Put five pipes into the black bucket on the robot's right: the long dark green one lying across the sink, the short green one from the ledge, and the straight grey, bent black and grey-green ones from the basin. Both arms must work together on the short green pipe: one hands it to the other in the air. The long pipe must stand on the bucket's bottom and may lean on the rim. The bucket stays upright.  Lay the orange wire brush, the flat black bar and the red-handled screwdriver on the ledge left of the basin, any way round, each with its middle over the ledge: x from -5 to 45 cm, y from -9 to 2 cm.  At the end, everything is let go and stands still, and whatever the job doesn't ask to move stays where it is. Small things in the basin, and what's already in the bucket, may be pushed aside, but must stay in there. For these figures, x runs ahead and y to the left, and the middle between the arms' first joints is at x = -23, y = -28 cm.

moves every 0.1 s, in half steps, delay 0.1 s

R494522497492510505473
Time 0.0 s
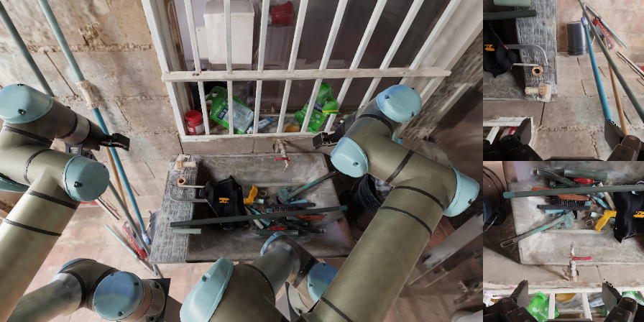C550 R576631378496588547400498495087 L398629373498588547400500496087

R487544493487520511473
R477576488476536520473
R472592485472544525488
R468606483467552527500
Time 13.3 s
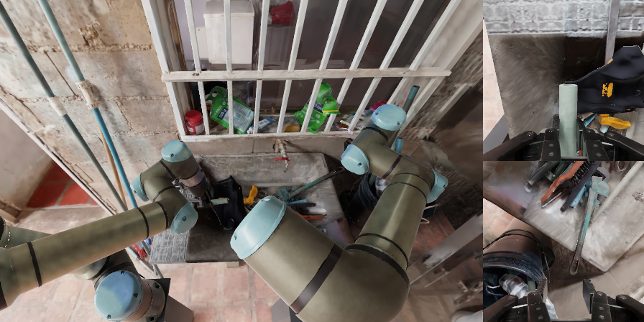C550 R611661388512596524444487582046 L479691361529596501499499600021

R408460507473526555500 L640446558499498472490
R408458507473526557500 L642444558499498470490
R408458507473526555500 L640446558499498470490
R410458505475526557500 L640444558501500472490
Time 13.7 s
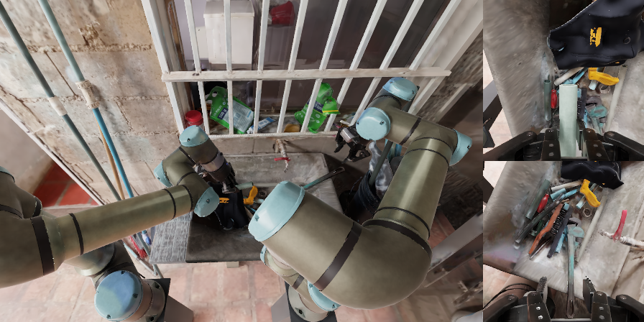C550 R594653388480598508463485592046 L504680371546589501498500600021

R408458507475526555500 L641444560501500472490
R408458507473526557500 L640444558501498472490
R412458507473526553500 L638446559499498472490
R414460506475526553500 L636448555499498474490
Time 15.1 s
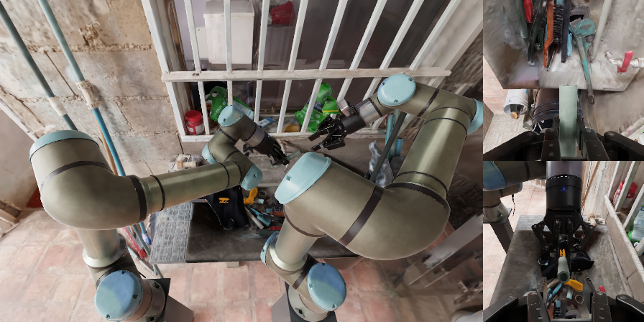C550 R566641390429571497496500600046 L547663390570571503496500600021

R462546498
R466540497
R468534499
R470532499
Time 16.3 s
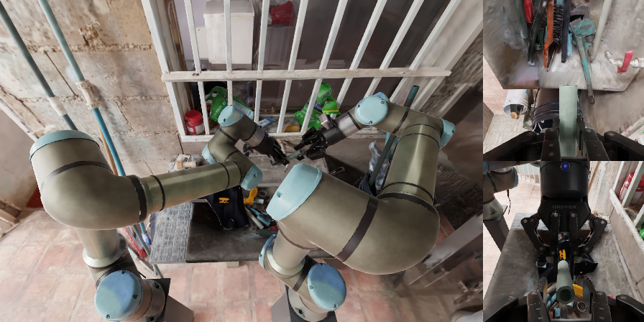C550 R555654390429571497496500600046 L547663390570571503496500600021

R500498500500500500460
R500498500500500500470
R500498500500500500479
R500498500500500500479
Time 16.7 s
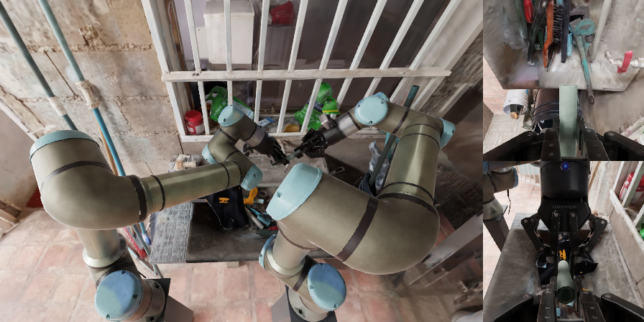C550 R555654390429571497496500600022 L547663390570571503496500600021

R500498500500500500479
hold
L500500500500500500516
L500500500500500500516
L500500500500500500516
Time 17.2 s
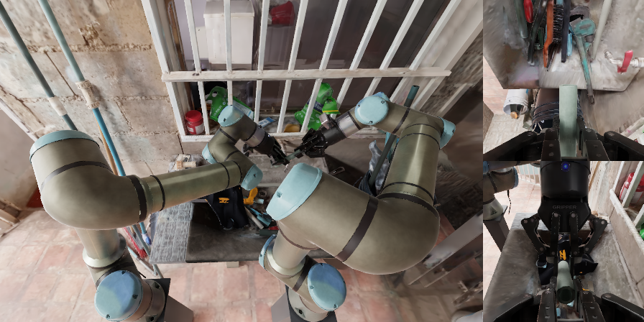C550 R555653390429571497496500600021 L547663390570571503496500600024

L498500500498500500510
L486488499
L474474501
R522478502 L459470494498502502500
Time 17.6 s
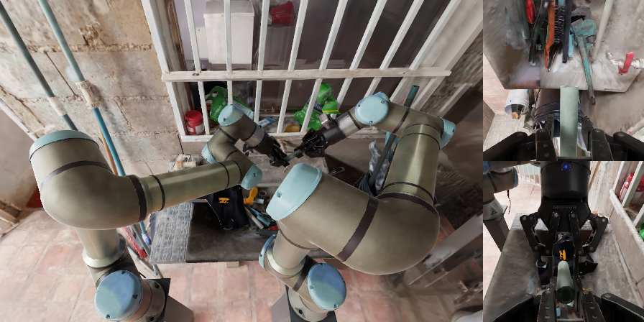C550 R555653390429571497496500600021 L546662389570571502497501600037

R544458502 L453478489494504505500
R588444497500500496490 L478524482489506507500
R614446491497500490490 L508562479487508509500
R641472478496504482490 L532596477485508512500
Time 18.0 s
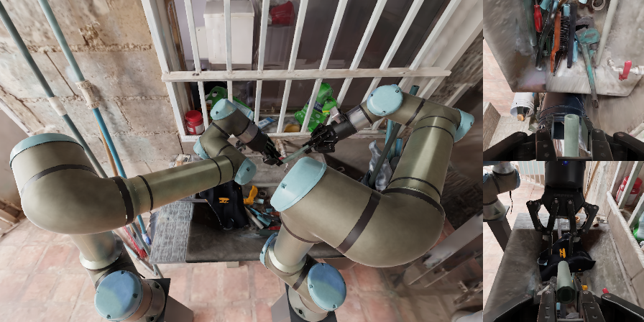C550 R565646390430572497496500600021 L541662387568573497499505600037

R648498469494504477490 L534598475485510512500
R653524463493506475490 L534596479483510512500
R653526463493506473490 L536596476485510512500
R651530463493506473490 L536596478485510512500
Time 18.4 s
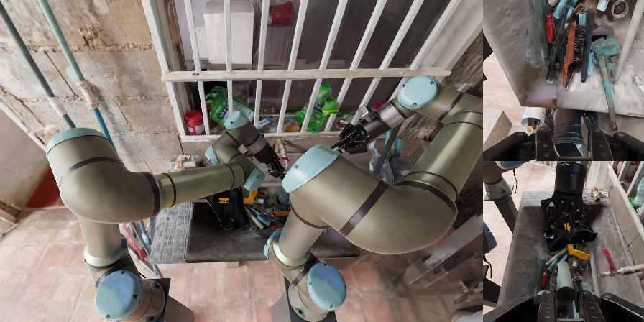C550 R591645384441581496499504600021 L547680383562577486504515599037

R651528461493506473490 L536596478485508512500
R653530465493506473490 L538594482487508509500
R653530465493506473490 L543594484487508509500
R652534471493504473490 L547594487491508507500
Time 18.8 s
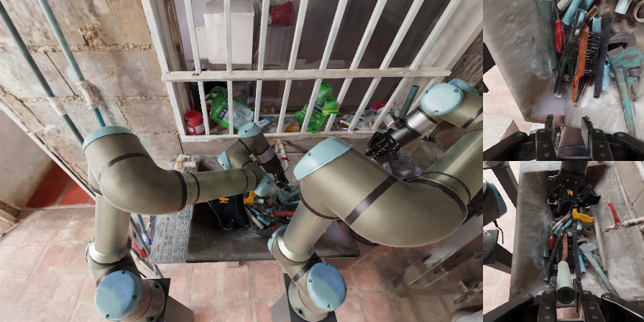C550 R618650378456589495504507600021 L554697379555580475508524597037

R652536475493504475490 L551592491491506507500
R653542483495506474490 L554590495494504505500
R653544487496506476490 L558586500494502505500
R650548495496504476490 L561584504
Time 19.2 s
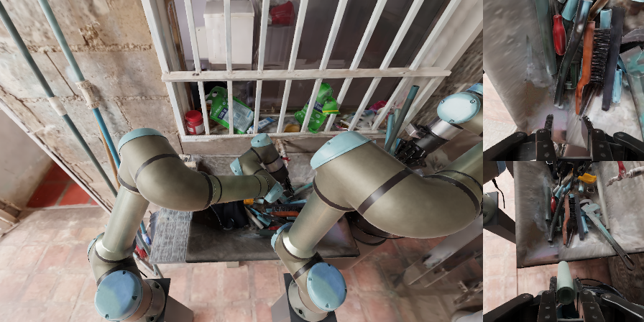C550 R645657374471595493509510599021 L563714378551580469511530595037

R651550499494504479490 L563582506
R647556507494504480490 L559576506
R648560511494506480490 L555570509
R645564520496504482490 L545556508
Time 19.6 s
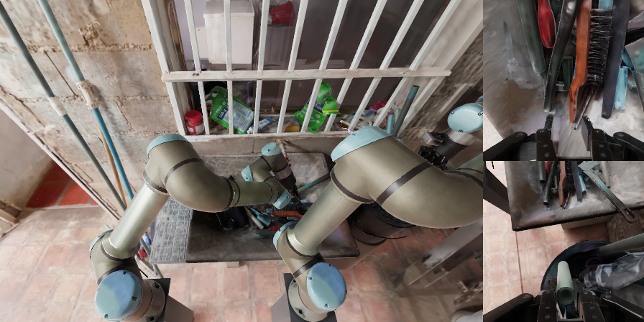C550 R675667375485598490513512598021 L575730379550580468511531595037

R643564524496504482490 L537546506
R637564527496502484490 L520522502
R633564527494504484490 L508510501
R613556521497504488490
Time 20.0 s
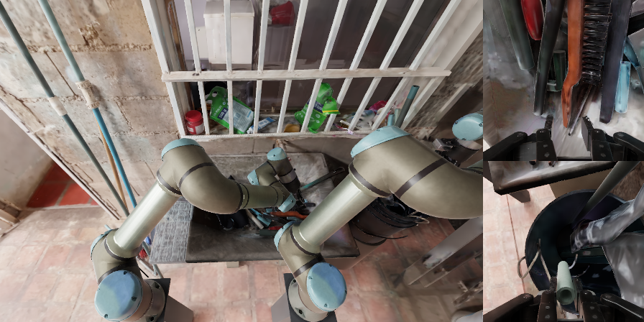C550 R700678379496599488516512598021 L579735379550580468511531595037

R594546517497504490490
R549526507
R522512504
R502504500
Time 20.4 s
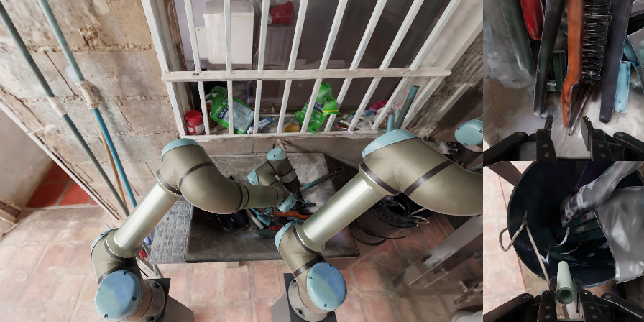C550 R712683382500599487519512597021 L579735380550580468511530595037

hold
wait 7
R500528500 L506512495
R500558500 L513526491
R498600500 L520548482
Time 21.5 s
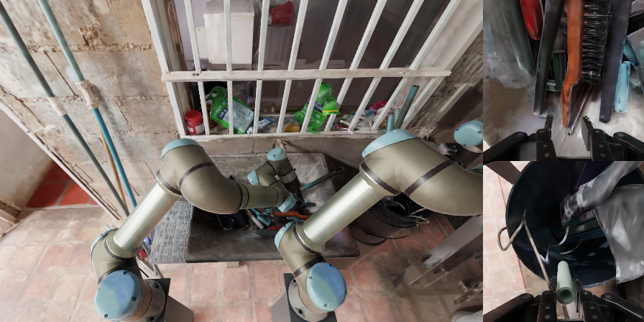C550 R712688382500599487519512597021 L580737379551580469511530595037

R498618502500498502490 L526558477
R498632502 L526562475
R498634504 L526560475
R498632502500498502490 L520554480
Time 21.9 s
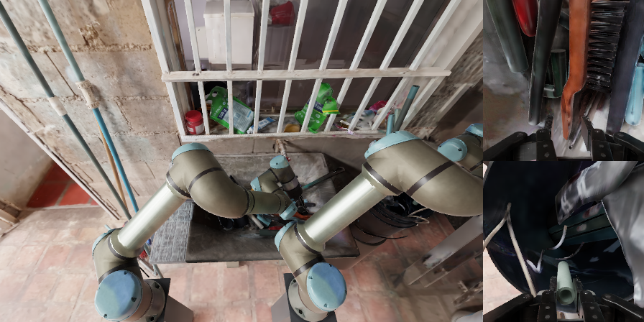C550 R712710382499599487518513598021 L584747375551580469511530595037

R496628502 L518548482
R496614502 L513536487
R494602503 L511528489
R494594505500498500490 L509520491
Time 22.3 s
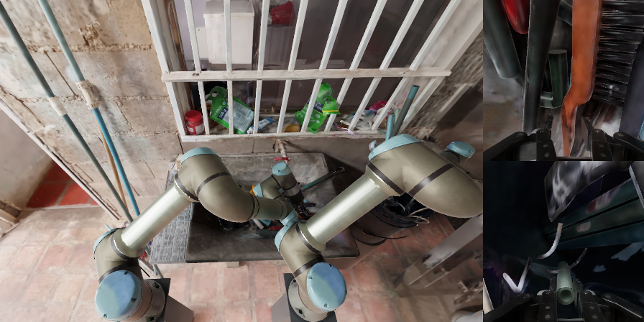C550 R712731382499599487517513598021 L587753373551580469511530595037

R494594503 L507518493
R494594503502498502490 L507518493
R494594503 L505518493
R492590503 L505512493
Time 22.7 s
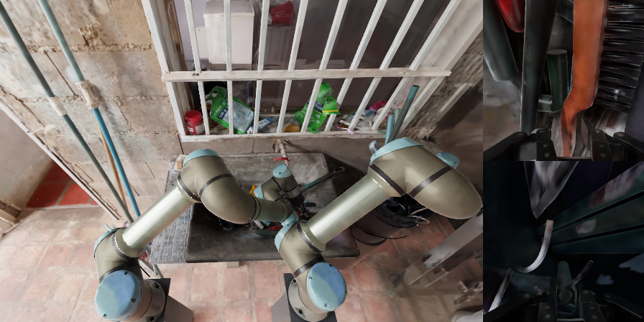C550 R712748383499599488516512598021 L588756372551580469511530595037

R494586501 L502506496
R494568501 L502504498
R496554500
R496544502500498500490
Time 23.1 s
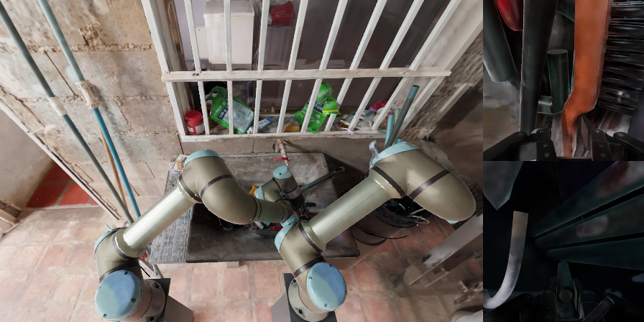C550 R711760383499599488516512598021 L588757372551580469511530595037

R496544502
R494542503
R494538501
R496524500
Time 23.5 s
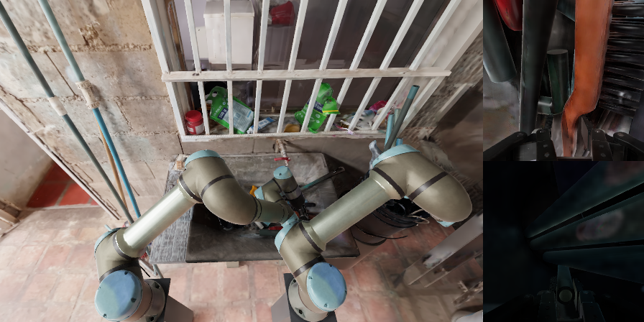C550 R711767383499599488515512598021 L588757371550580468511530595037

R496512500
hold
hold
hold
R498500500500498502521 L500500500498500500463
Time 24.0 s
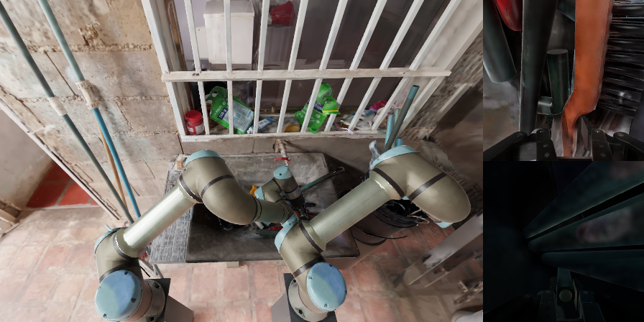C550 R711769383499599488515512598021 L588757371550580468511530595037

R500500500500500502521 L498500500498500500463
R500500500500500502521 L498498500500500500464
R502500500500500500514 L498498502500500500478
R502468498 L493484507500500500479
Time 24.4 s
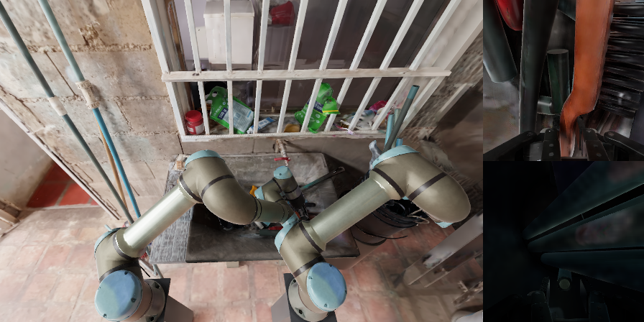C550 R710769383498599488515512598042 L588757371550580468511531595021

R504438498 L489468511500500500479
R504398498500502498500 L483454516
R506386497 L483450516
R506376497 L477440508
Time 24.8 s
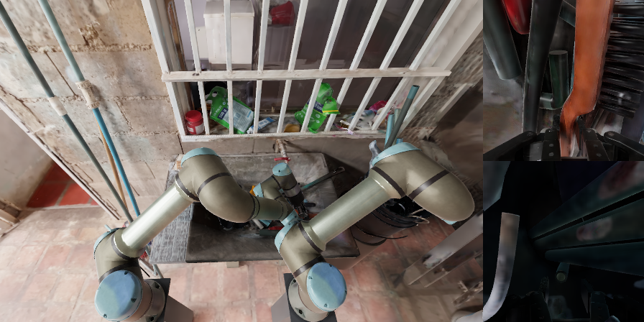C550 R711755383499599488515512598042 L586751373550581468510531595021

R506376497 L472432503
R508374497500502500500 L465418495
R508376497 L463410494
R506370495498502498500 L457404488
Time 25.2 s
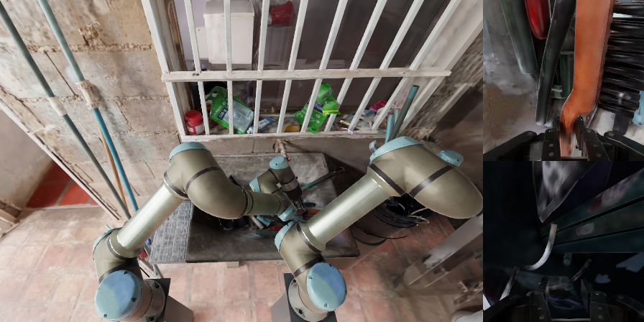C550 R712734383498599488516512598042 L580738373550581468510531595021

R504360496 L453402489
R497348494 L442410484
R492342497500498498500 L434416482
R456356486502482500500 L421434476500498500490
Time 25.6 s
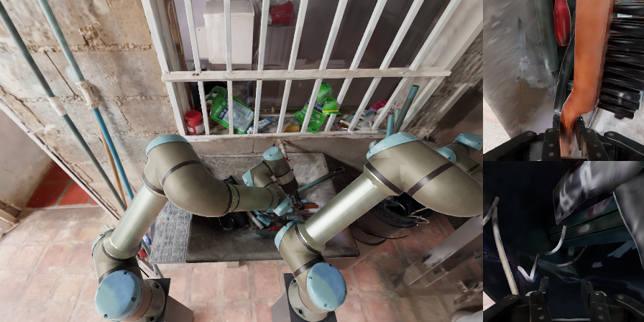C550 R711709381499599487516513598042 L570723370550581468510531595021

R426372479502464500500 L415444472
R382410467504444504500 L406462469500496500490
R366436465504436504500 L404470467
R353458460504432504500 L402480467500496500490
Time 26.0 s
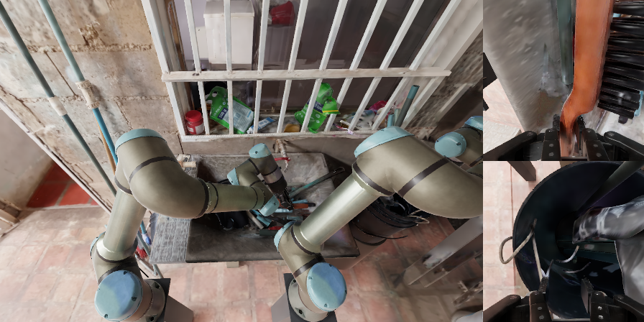C550 R694691376501599489487511599042 L554715365550581469508531595021

R354458462504432504500 L402482465
R351462460502430504500 L402486465500496500490
R352462462502430504500 L402486465
R350470465500430504500 L402486465500496500490
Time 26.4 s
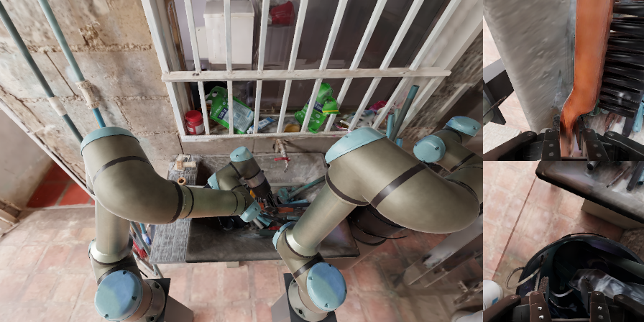C550 R667684369503600492446509584042 L536713358550581470506532595021

R350476469498432504500 L402484465502496500490
R345486473494432503500 L402484465
R345490477490432501500 L402486465502496500490
R344500483486432499500 L402486467
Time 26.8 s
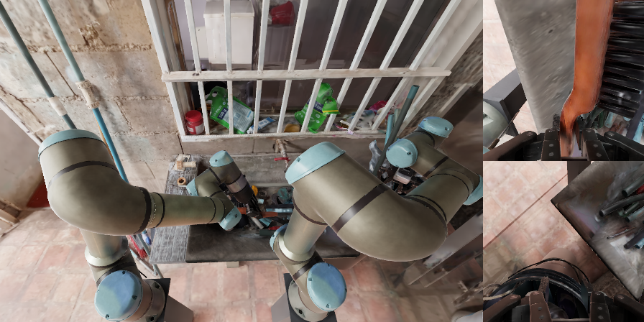C550 R640681364504599490416509554042 L518711352551581471504531595021

R344504487484434500500 L402486465500496502490
R345516493482436498500 L402486465
R347520495480438496500 L402488463500496502490
R347530501475438492500 L400488466
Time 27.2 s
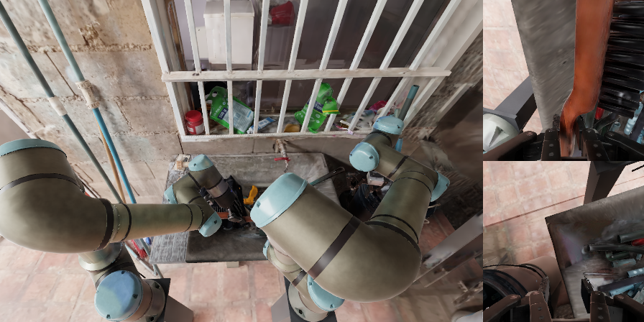C550 R612684362511598482402514515042 L500709345550582472502531595021

R348532503473440493500 L400486466500496500490
R350536507471440491500 L400486466500496500490
R352538507473442493500 L402486463
R350540509473442491500 L402488465500496500490
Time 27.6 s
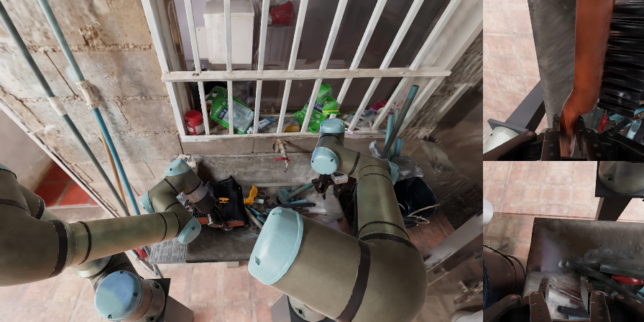C550 R585690364525593473405518475042 L483706339550582473499531595021

R350540509473442491500 L402490465
R355546512471442489500 L400498468500496500490
R359552516471444491500 L399504470
R366566523471446489500 L399518476500496500490
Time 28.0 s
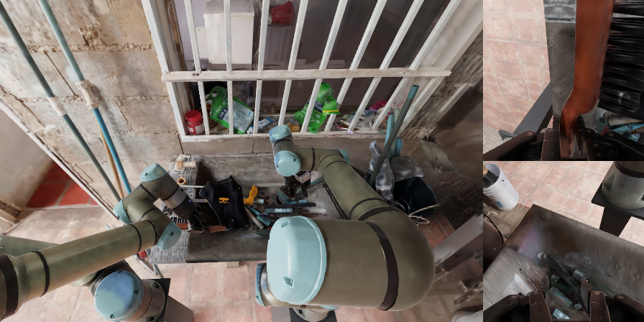C550 R559698366541586469422516440042 L464706333551582474497531595021

R370574531473448487500 L402526482
R381590538472450485500 L412534487
R390598543472454485500 L421536490
R404606548474458484500 L437534494
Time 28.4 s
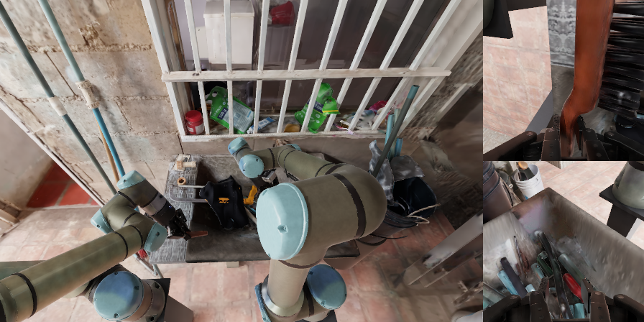C550 R537714372558576470446508417042 L448711330551582475497531595021

R415608551476462484500 L449530497
R434594545481470486500 L472516499
R447578537485476489500 L488508497
R472540519491488495500
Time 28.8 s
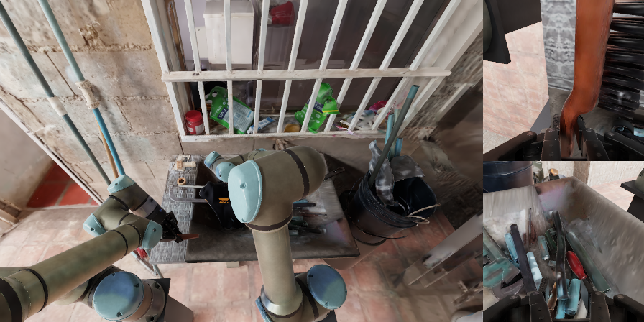C550 R524731380570567474464501407042 L442715330551582475497531595021

R487518507496494498500
hold
hold
hold
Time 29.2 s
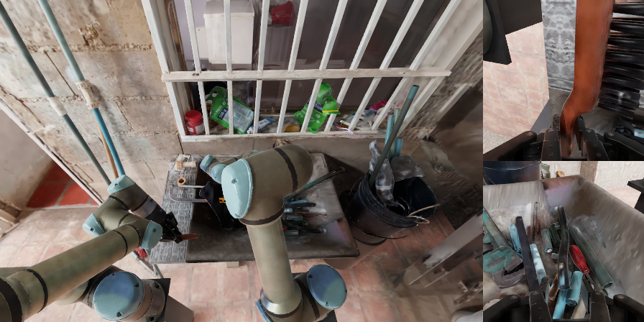C550 R522733381571566474466500406042 L442715330551582475496531595021

R514522495 L500518500
R527544491 L500536500
R545572484 L500550500
R550580481 L500550500
R550578481 L500540500
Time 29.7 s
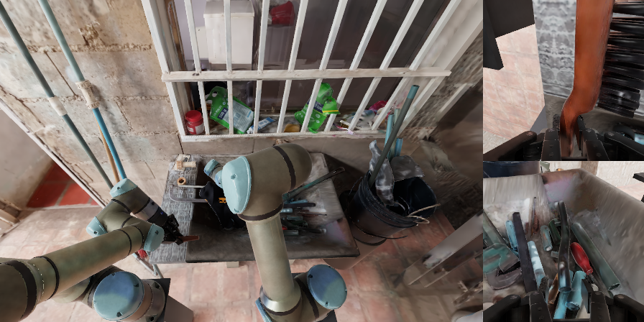C550 R528744379571566475467500406042 L442722330551582475497531595021

R545568484 L500530498
R533548489 L500520500
R523534492 L500518500
R516520494 L500518500
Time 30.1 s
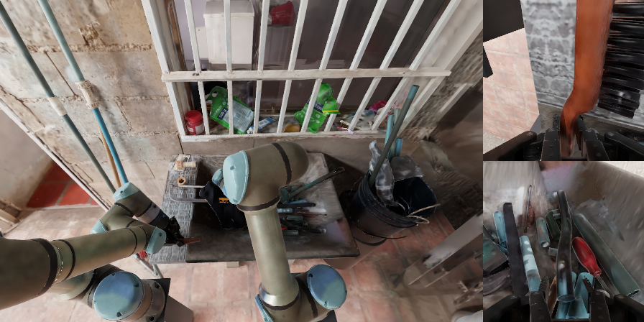C550 R535754376571566475467500406042 L442726330551582475496531595021

R514520495 L500516498
R510512497 L500512498
R506506499 L500504500
hold
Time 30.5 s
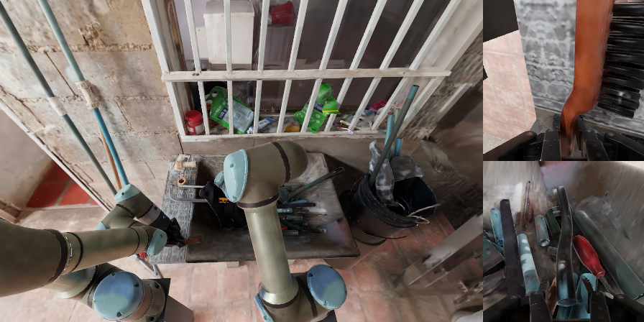C550 R536756376571566475467500406042 L442729330551582475496531595021

hold
hold
hold
R500500500500502500460 L500500500500500500514
R500498500500502500460 L500500500500500500514
